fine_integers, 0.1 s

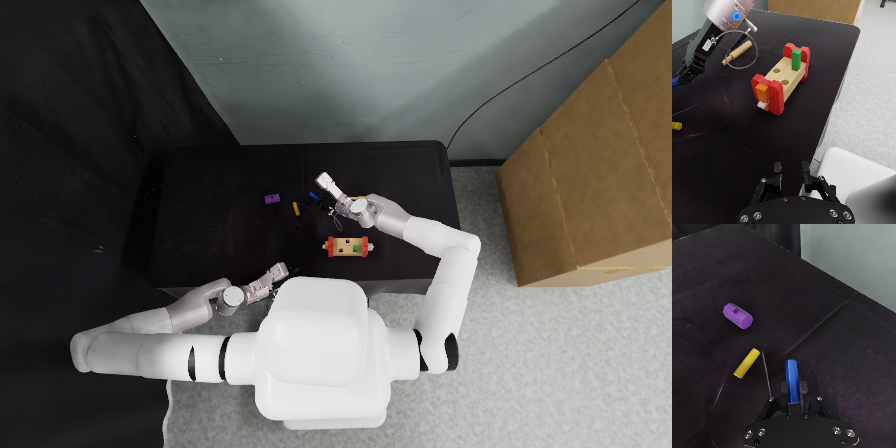R 539 10 60, 52 59 -62, 75 -66 1, 15. L 247 92 70, 39 -72 -57, -88 -47 -1, 26. Camera 19 -23 1189, 35 -2 -94, -4 -100 1
53899,984,6033,-23207,-10514,-11266,1534,24652,9191,6988,20826,-12534,10959,2575

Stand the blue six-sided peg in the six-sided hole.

53968,1029,6237,-23164,-10495,-11304,0,24663,9207,6988,20821,-12548,10960,2655
